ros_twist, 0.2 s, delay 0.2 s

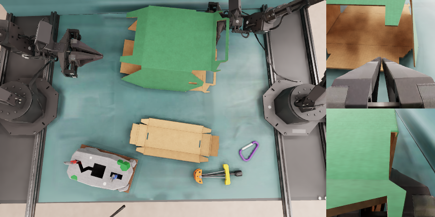R 300 -103 66, 6 99 -8, 100 -6 -1, 5. L 157 217 93, -1 -99 -17, -100 1 0, 0. Camera -137 12 681, 19 -2 -98, 0 -100 2

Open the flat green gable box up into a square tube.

right_twist: {linear: {x: 0.001, y: -0.027, z: 0.010}, angular: {x: -0.01, y: 0.01, z: 0.05}}
right_gripper: {position: 0.000}
left_twist: {linear: {x: 0.014, y: -0.032, z: -0.033}, angular: {x: 0.00, y: 0.00, z: 0.00}}
left_gripper: {position: 0.000}
